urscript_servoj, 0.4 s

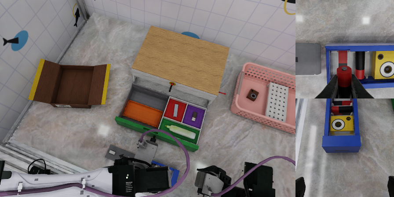R joints 11 73 34 -43 -44 -77, 179 -156 83, -1 71 -71, 100 1 0, 85. L joints -66 95 60 -44 -12 -66, 167 25 69, 28 -8 -96, 2 -100 9, 13. Camera 144 0 753, 36 14 -92, 35 -94 0
servoj([0.1864, 1.2780, 0.6015, -0.7452, -0.7733, -1.3526]) # right
rq_move(22) # right
servoj([-1.1587, 1.6549, 1.0475, -0.7686, -0.2130, -1.1531]) # left
rq_move(219) # left

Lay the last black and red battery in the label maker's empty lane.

servoj([0.1864, 1.2780, 0.6015, -0.7452, -0.7733, -1.3496]) # right
rq_move(21) # right
servoj([-1.1651, 1.6854, 1.0396, -0.7166, -0.2557, -1.1504]) # left
rq_move(255) # left
